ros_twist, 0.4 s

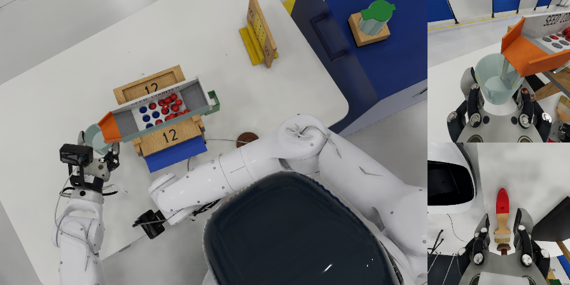R 330 60 28, 7 -7 -99, 100 4 7, 52. L 547 138 190, 73 -66 -19, -67 -74 5, 75. Camera 195 47 1314, 16 -11 -98, -56 -83 0

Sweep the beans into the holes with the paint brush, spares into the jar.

right_twist: {linear: {x: 0.004, y: 0.001, z: -0.020}, angular: {x: 0.01, y: 0.00, z: -0.01}}
right_gripper: {position: 0.000}
left_twist: {linear: {x: 0.000, y: 0.000, z: 0.000}, angular: {x: 0.00, y: 0.00, z: 0.00}}
left_gripper: {position: 0.035}
